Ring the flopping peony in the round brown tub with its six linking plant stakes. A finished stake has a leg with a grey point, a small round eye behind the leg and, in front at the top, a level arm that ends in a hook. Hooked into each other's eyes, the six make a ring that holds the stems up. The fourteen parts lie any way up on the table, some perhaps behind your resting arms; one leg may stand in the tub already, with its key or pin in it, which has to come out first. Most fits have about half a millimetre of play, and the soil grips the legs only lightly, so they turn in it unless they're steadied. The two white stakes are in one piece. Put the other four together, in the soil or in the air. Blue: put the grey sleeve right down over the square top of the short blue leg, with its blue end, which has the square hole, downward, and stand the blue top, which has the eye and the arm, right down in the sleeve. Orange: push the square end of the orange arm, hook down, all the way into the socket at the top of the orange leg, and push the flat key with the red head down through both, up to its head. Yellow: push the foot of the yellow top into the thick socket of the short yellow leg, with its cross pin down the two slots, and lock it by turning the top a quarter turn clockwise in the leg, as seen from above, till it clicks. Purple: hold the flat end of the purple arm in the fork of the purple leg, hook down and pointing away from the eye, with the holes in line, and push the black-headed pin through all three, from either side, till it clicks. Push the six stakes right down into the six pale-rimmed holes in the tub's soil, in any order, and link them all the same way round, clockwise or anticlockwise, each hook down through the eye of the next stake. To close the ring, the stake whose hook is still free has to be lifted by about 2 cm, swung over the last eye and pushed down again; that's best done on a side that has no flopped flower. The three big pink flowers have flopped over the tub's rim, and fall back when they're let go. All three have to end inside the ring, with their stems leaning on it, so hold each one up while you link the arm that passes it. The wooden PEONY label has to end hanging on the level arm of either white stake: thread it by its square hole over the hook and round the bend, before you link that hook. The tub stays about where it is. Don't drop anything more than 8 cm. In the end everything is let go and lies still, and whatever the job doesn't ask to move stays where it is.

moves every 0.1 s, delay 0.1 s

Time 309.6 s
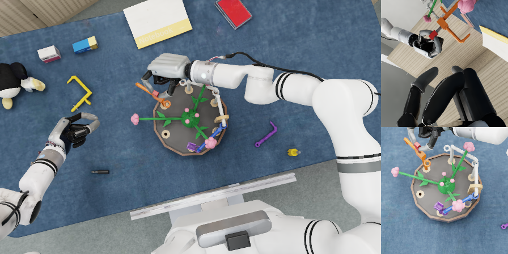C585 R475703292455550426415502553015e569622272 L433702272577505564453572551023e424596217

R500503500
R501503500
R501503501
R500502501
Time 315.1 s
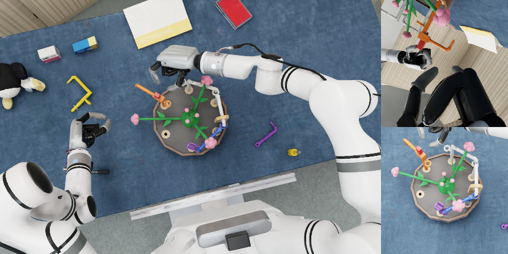C585 R482703299453549426416500554026e570623272 L438710274564519574428550549023e437608235

R529481510502502501500 L511508504499491506500
R532484507502502501500 L511505505497489501500
R533486506501503501500 L510503505496488499500
R520491504 L507502503497493500500
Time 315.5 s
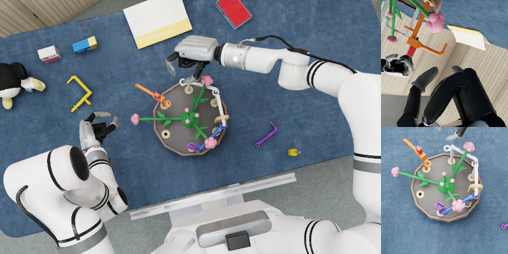C585 R494695303451550429417498556026e579616272 L442713276551525582419545537023e448612241

R521495502501502501500 L505500503497494498500
R529497501502502501500 L505500504495491496500
R537497504501504501500 L507498506495490494500
R522497502 L506498504497494496500
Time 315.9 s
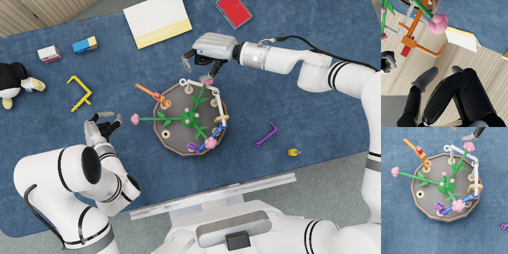C585 R505693304448551432419496558026e587613271 L444713278542528586417550524023e454607242

R522500501501502501500 L505498503497493496500
R529503500502502501500 L506498504495491495500
R538506502502503500500 L507497506495490494500
R522502500 L505498504497493496500
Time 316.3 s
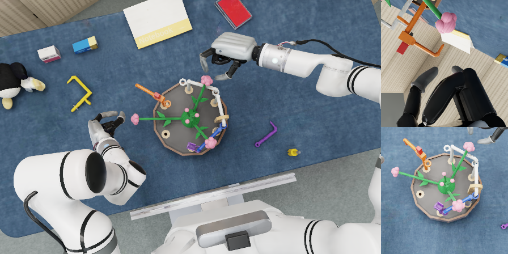C585 R517694305445552434421494561026e594612269 L446713279535532588418556512023e458601240

R519508499502502501500 L505498503497493496500
R523515497502502501500 L506498504495491495500
R529521496501503500500 L506497506496490494500
R518513497 L504498504498492496500
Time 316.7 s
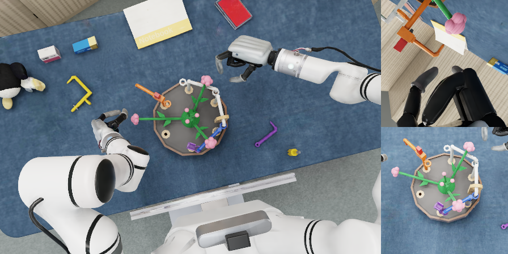C585 R527699304443554438423492563026e600615268 L449712281527536589421561500023e462596239

R507505498 L505498505496490495500
L508497507493486493500e494495496
L510495509493481490500
L508496506492481490500
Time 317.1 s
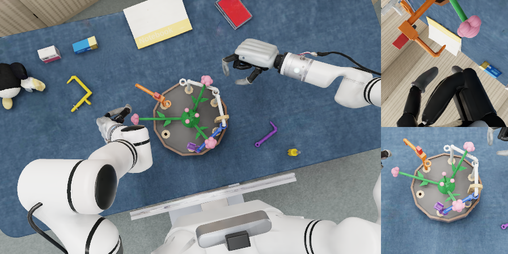C585 R531701304443554439423491564026e602617268 L452712284517542589427566483023e463595238

L508497506492481491500
L509497506492482492500
L509499504492484492500
L507500503493487493500
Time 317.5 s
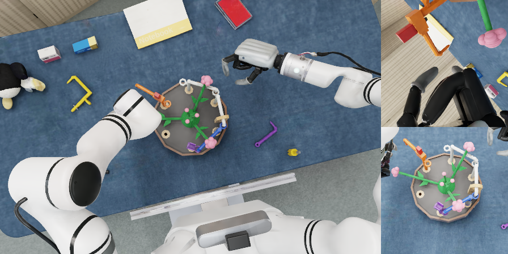C585 R530701303443554438423491564026e602617268 L455710287501550586443571459023e457598239

L506500502494490494500
L507499502495491495500
L506499502495490495500
L507500503494491495500
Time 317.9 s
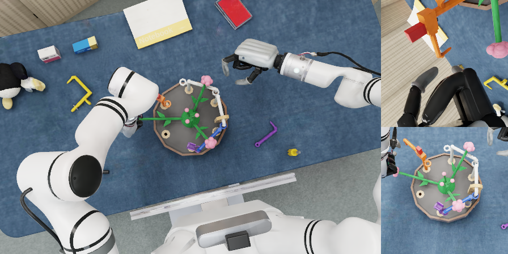C585 R530701303443554438423491564026e602617268 L458709289493557582456572446023e456603241

L505500501495493496500
L503501499498497498500
hold
hold
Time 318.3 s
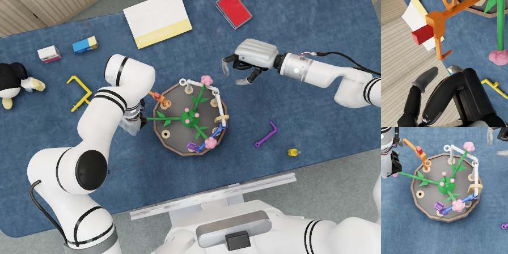C585 R530701303443554438423491564026e602617268 L459709289489561578463571439023e457607242

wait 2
L505503502500499500500
L510505504
L512505504500499500500
L510504503
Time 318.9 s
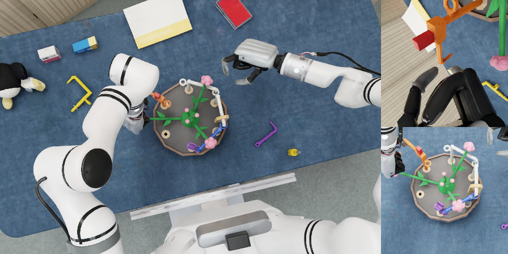C585 R530701303443554438423491564026e602617268 L461711290489561578464571439023e458609243

L508504502
L508504502499499500500
L507503502
L508503501
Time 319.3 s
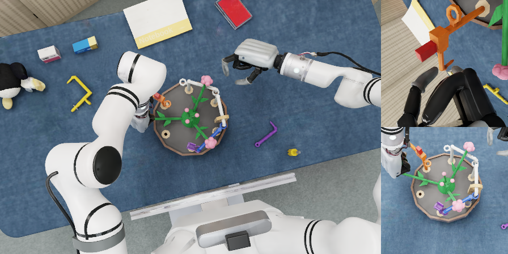C585 R530701303443554438423491564026e602617268 L464712292488561578465571439023e461611244

L506503501500499500500
L504501501
hold
hold
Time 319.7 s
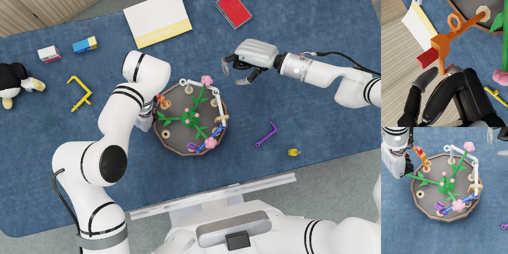C585 R530701303443554438423491564026e602617268 L466713292487561578465571438023e463613244

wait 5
L502502502
L503503504
L503503503
L503504503
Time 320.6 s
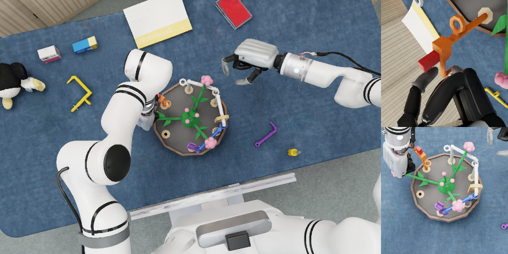C585 R530701303443554438423491564027e602617268 L467714293486561578465571438023e464615245

L504504504
L504503503
L503503502
L503503503
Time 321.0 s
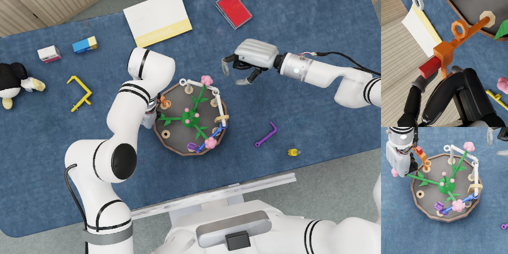C585 R530701303443554438423491564027e602617268 L468715295486561578465571438023e466617245

L503502502
L502502501
hold
hold
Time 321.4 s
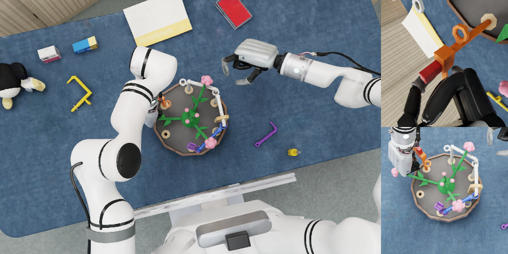C585 R530701303443554438423491564027e602617268 L469716296487561578465571438023e467619246

hold
hold
L500500500500500500479
L500500500500500500479
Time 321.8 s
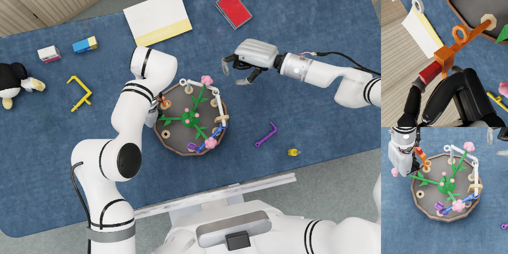C585 R530701303443554438423491564027e602617268 L469716296487561578465571438016e467619246

hold
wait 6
L500495500
L500490500
L500487501
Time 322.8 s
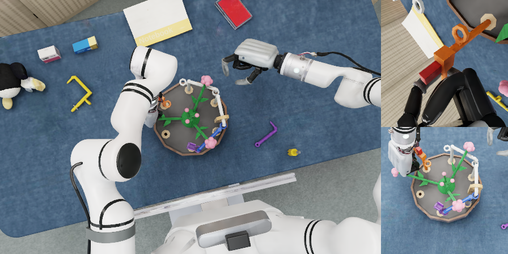C585 R530701303443554438423491564027e602617268 L469715295487562578465570438009e467619246

L500488501500501500497
L501492503500508500497
L503497505500515500497
L503499506501517500497
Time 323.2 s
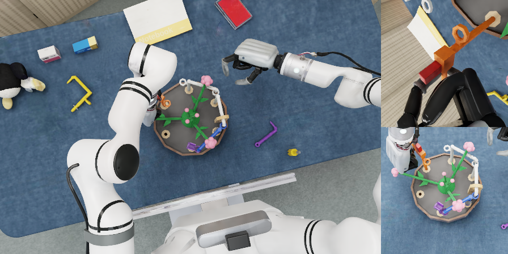C585 R530701303443554438423491564027e602617268 L470711296494562578460570441009e467616245

L503499506501518500497
L503499506501518500497
L504499506501517500497
L504499505501517500497
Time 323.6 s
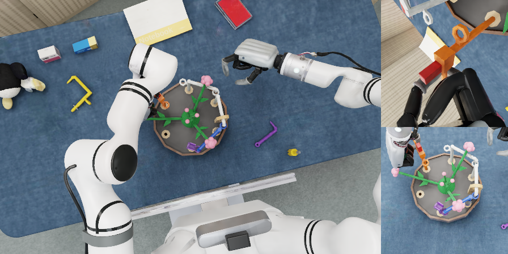C585 R530701303443554438423491564027e602617268 L472711298515562577446571454009e466615245

L504499505501517501497
L504499505500517501497
L505499505500517500497e496502500
L505500504501517500497e494501500
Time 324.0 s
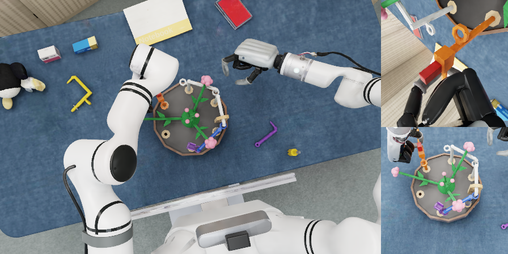C585 R530701303443554438423491564027e602617268 L474711299535562570436570469009e466615245

L505501503501517500497
L505499503501517500497
L505499503501517500497
L505499503501518500497
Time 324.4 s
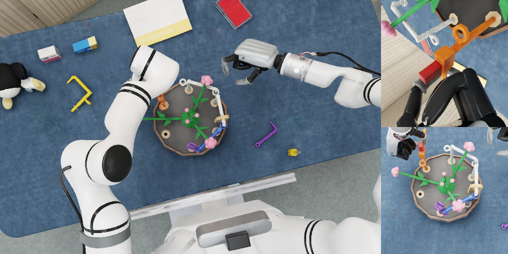C585 R530701303443554438423491564027e602617268 L476711300552562559430571487009e464614245

L505500502500518500497
L505500502500517500497
L505500502501516500497
L506500501501517500497
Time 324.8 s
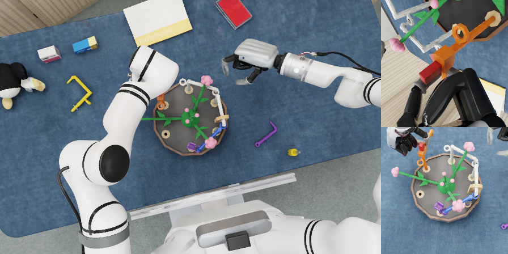C585 R530701303443554438423491564027e602617268 L479711300566562543429571506009e463614245

L505499500501517500497
L505499500501517500497
L505499500500517500497e492503500
L505499500500517500497e492504500
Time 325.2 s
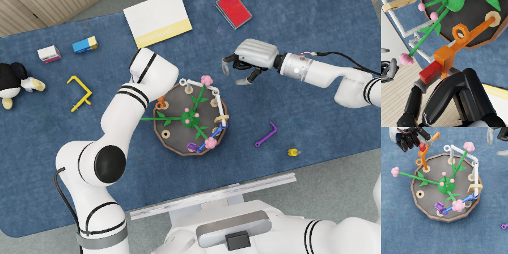C585 R530701303443554438423491564027e602617268 L481711299575562525433571525009e462614244

L504500498500517500497
L505501498501517499497
L505500498501517499497
L504499498501517500497
